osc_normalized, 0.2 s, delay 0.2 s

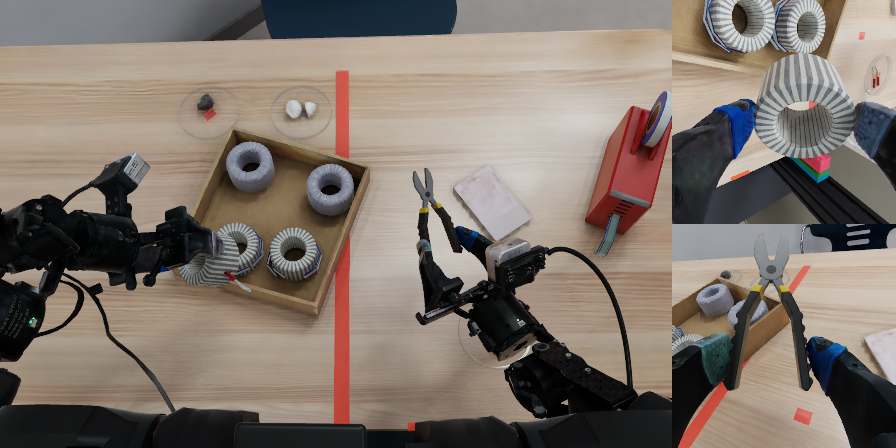R 296 -109 123, 85 50 -15, 45 -85 -26, 47. L 262 172 155, 21 -58 -79, 0 -80 60, 62. Camera -1 -11 865, 39 3 -92, 2 -100 -3

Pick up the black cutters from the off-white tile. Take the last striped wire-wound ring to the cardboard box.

[-0.053, 0.068, 0.030, 0.069, -0.050, 0.019, 0.07, 0.085, -0.160, 0.060, -0.122, 0.002, 0.087, 0.00]
